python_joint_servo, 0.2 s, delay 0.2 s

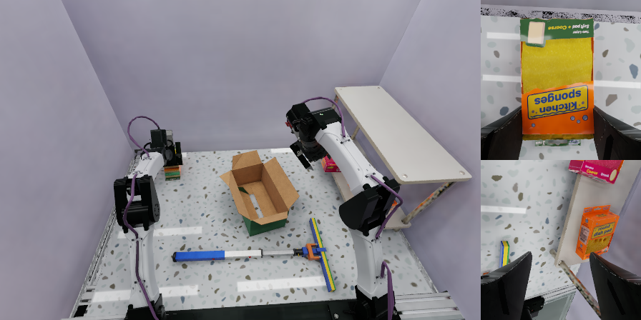R joints 20 127 142 -90 30 -4, 430 -248 234, 37 -40 -84, 23 -84 50, 66. L joints 4 142 120 -22 0 0, 626 351 59, 72 6 -69, 8 -100 0, 70. Camera -89 68 812, 68 -4 -73, -6 -100 0
right.servo_j([0.348, 2.211, 2.470, -1.563, 0.522, -0.075])
right.gripper.move(0.066)
left.servo_j([0.070, 2.470, 2.091, -0.384, -0.006, -0.002])
left.gripper.move(0.070)

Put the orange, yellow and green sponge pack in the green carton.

left.servo_j([0.070, 2.470, 2.091, -0.384, -0.006, -0.003])
left.gripper.move(0.061)
